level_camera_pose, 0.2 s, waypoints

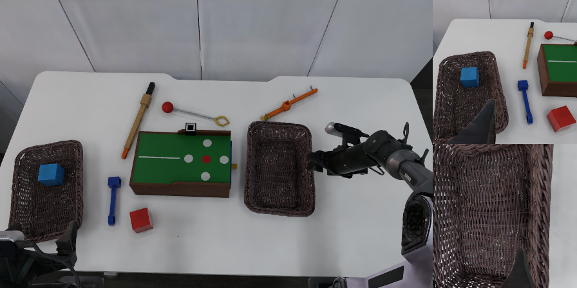R 293 763 344, -28 94 22, 95 30 -10, 56. L -320 582 134, -2 51 86, 100 -1 3, 99. Camera 884, 1 88 48, 100 -1 0
R573691336472594522595530490056 L420646284498551586600499503099

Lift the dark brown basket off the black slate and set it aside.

R572695337472593522595531490056
